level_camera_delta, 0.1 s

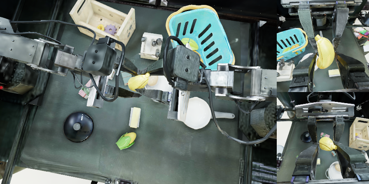R 6 390 101, -87 47 15, 17 0 99, 30. L -1 420 100, 88 45 -16, -17 -2 -98, 40. Camera 699, 0 98 20, 100 0 0

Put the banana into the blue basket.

R501498502500501501470 L499500500502501499518
